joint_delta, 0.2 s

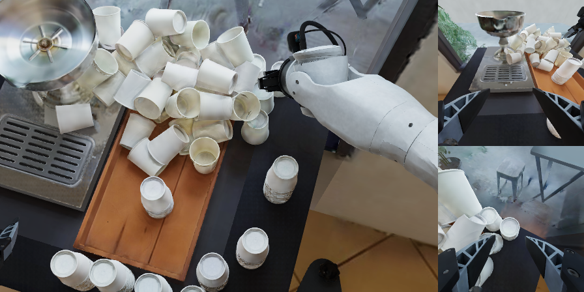R joints -3 -61 -20 -67 125 31 -34, 617 -144 90, 50 6 -87, 12 -99 0, 55. L joints 102 -73 -140 -114 18 38 -83, 352 398 152, 74 -32 -59, -39 -92 2, 80. Camera 114 24 1061, 36 -2 -93, -6 -100 0

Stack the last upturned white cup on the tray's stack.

R484462497568487510532501
